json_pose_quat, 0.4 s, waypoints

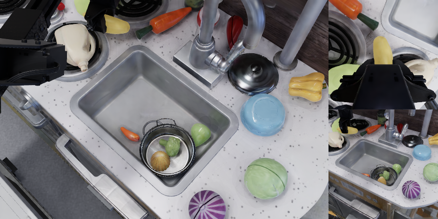R 379 263 56, -1 -2 -100, -91 -42 2, 29. Camera 138 -114 550, 33 31 -89, 68 -73 0
{"arm": {"position": [0.379, 0.263, 0.056], "rotation": [0.011, 0.842, -0.539, 0.000], "gripper": 0.029}}

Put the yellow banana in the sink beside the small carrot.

{"arm": {"position": [0.341, 0.155, 0.055], "rotation": [0.009, 0.839, -0.544, 0.000], "gripper": 0.021}}
